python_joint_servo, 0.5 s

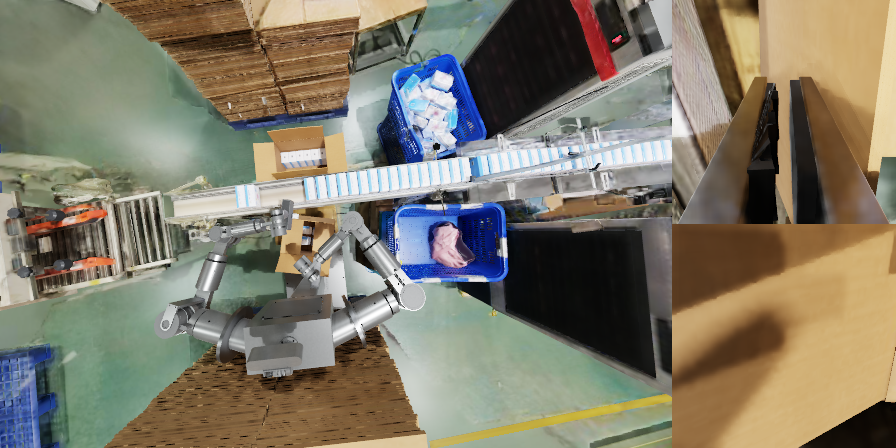R joints -11 103 -13 -98 84 84 51, 121 -79 370, -5 3 -100, 98 -20 -5, 88. L joints 9 93 -4 -66 -78 96 16, 463 42 399, 2 -2 -100, -98 20 -3, 4. Camera 336 -214 1592, 4 -1 -100, -10 -99 0
right.servo_j([-0.193, 1.792, -0.223, -1.703, 1.462, 1.472, 0.889])
right.gripper.move(0.088)
left.servo_j([0.158, 1.616, -0.065, -1.156, -1.369, 1.673, 0.280])
left.gripper.move(0.004)

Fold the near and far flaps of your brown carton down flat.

right.servo_j([-0.160, 1.759, -0.204, -1.707, 1.481, 1.488, 0.854])
left.servo_j([0.190, 1.599, -0.062, -1.227, -1.361, 1.680, 0.236])
left.gripper.move(0.003)
